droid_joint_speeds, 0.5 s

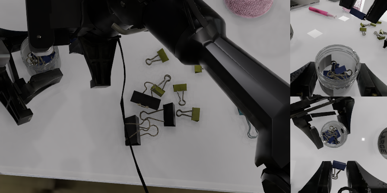R joints 40 120 -104 11 52 -62, 360 70 101, 16 37 -92, 96 15 23, 18. L joints -1 121 -40 66 -57 -22, 353 126 28, 50 -76 -41, -83 -56 2, 50. Camera 10 1 853, 34 -3 -94, 5 -100 5

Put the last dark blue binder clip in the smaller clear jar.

[0.11, 0.14, -0.15, -0.05, -0.03, 0.14, 0.85, 0.00, 0.00, 0.00, 0.00, 0.00, 0.00, 0.51]
